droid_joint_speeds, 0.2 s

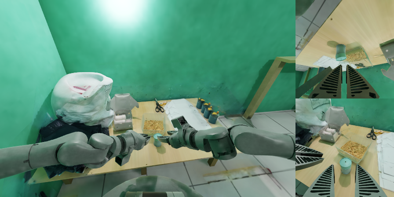R joints -9 -74 -70 -139 85 -27 -37, 491 -66 138, 63 40 -67, 53 -85 -1, 63. L joints 16 70 68 -140 104 -25 -37, 478 27 140, 65 -46 -60, 58 82 0, 12. Base. Camera 37 27 678, 84 0 -54, 0 -100 0

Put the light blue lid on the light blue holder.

[0.02, -0.09, 0.02, -0.08, 0.03, 0.00, -0.01, 0.47, 0.00, 0.00, 0.00, 0.00, 0.00, 0.00, 0.00, 0.89, 0.000, 0.000, 0.00]
